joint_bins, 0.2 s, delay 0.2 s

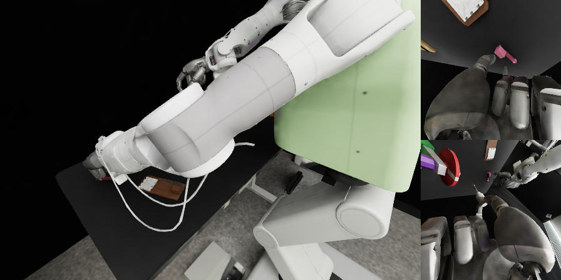R joints 116 -13 -38 86 -26 -25 -21, 509 100 268, -2 62 -78, -97 17 16, 15, tips -42 -84 194, -41 -106 195, -24 -79 96, -4 -83 91, 16 -88 80. L joints 55 -55 21 58 -91 -5 -12, 532 444 71, 23 -15 -96, 79 60 10, 29, tips -45 75 197, -44 112 197, -25 76 99, -5 79 94, 14 82 85. Camera -67 610 564, 53 -62 -57, -76 -65 0

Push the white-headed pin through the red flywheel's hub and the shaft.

129 136 120 127 121 121 125 0 128 128 128 128 128 128 128 128 128 128 128 128 128 128 128 128 128 128 128 128 128 128 85 128 128 128 128 128 128 128 128 128 128 128 128 128 128 128
